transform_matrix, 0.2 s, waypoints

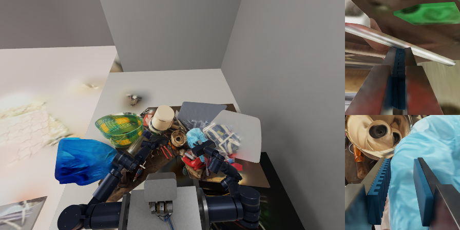R 453 -245 227, 65 30 -70, 42 -91 0, 19. L 651 28 26, 70 -21 -69, 29 96 0, 0. Camera -41 -35 1249, 62 -3 -79, -5 -100 0
right matrix: 0.638 0.417 0.647 0.453 0.292 -0.909 0.298 -0.245 0.712 -0.001 -0.702 0.227; gripper: 0.019
left matrix: -0.658 0.288 0.695 0.651 0.197 0.958 -0.210 0.028 -0.726 -0.001 -0.687 0.026; gripper: 0.000

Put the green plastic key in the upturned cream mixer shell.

right matrix: 0.639 0.421 0.644 0.452 0.297 -0.907 0.299 -0.242 0.710 0.000 -0.705 0.225; gripper: 0.018
left matrix: -0.655 0.288 0.698 0.651 0.197 0.957 -0.211 0.028 -0.729 -0.001 -0.684 0.021
